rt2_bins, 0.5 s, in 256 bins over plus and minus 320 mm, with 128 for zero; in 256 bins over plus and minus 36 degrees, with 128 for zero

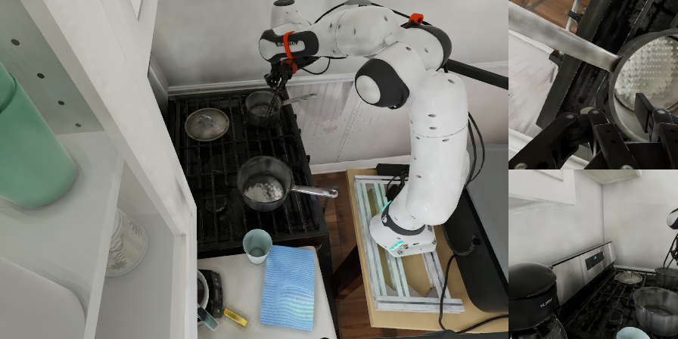R 405 -531 166, -3 1 -100, 80 60 -2, 36. Camera 466 410 966, 3 -55 -83, -100 -5 0

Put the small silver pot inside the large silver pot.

0 128 128 114 127 128 128 152
